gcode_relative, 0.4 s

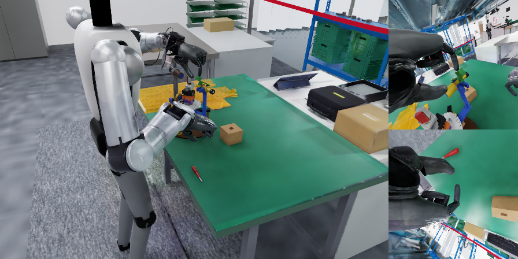R 317 -248 114, 9 -1 -100, 100 0 9, 25, tips 69 133 65, 40 130 142, 26 99 68, 2 107 72, -20 113 68. L 384 -66 304, 17 -38 -91, -20 89 -41, 41, tips 54 -121 96, 5 -137 150, -8 -97 68, -29 -99 69, -49 -97 67. Camera -161 -1176 768, 38 77 -51, 90 -44 0

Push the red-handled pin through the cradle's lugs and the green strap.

T1 G91 G1 X-21.0 Y-17.3 Z-30.7 A-9.8 B-1.7 C-2.1 S23.6
T2 G91 G1 X-12.1 Y-3.4 Z-14.7 A0.0 B0.0 C0.0 S45.2
